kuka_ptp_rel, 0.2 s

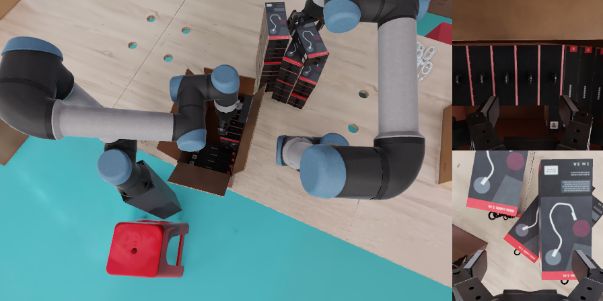R joints -236 -116 101 -85 -87 -15, 348 -295 435, 18 3 -98, 15 -99 -1, 85. L joints -203 -98 115 -107 -90 19, 128 -16 227, 0 0 -100, -94 34 0, 62. Camera -308 15 1122, 35 -2 -94, -8 -100 -1

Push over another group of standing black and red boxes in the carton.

L: PTP_REL {A1 0.01, A2 0.25, A3 0.65, A4 -0.88, A5 -0.01, A6 0.01}
L: GRIP(61.8)
